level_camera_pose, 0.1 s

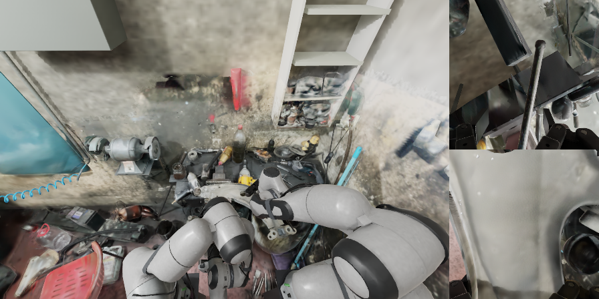R 193 963 399, 3 100 -7, 74 3 67, 85. L -103 1134 351, -17 22 96, -89 -45 -5, 70. Camera 1088, -2 74 67, 100 2 0
R548741350503600493574503567085 L474783338483522596411455495070

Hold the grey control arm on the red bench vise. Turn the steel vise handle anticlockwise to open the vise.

R547736356501600497575501566082 L472780339479521596444417506070
